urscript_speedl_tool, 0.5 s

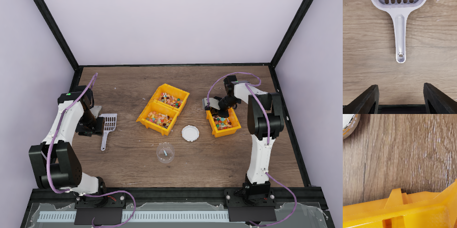R 188 940 564, -48 88 -1, -6 -2 100, 0. L -330 831 405, 0 100 -2, 100 0 1, 45. Camera 965, -1 86 52, 100 1 0

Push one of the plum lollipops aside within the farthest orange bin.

speedl(in_tool([0.021, 0.007, -0.063, -0.01, -0.01, -0.01]), a=5) # right
rq_move(255) # right
speedl(in_tool([0.000, 0.000, 0.000, 0.00, 0.00, 0.00]), a=5) # left
rq_move(124) # left
